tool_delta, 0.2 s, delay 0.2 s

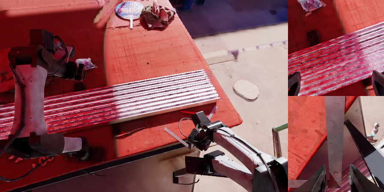R 289 828 188, -2 100 0, 79 2 -62, 34. L -298 524 411, 6 89 46, 100 -2 -10, 98. Camera 839, 2 87 50, 100 -2 0

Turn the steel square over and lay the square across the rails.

R500500506497500501496 L500500500
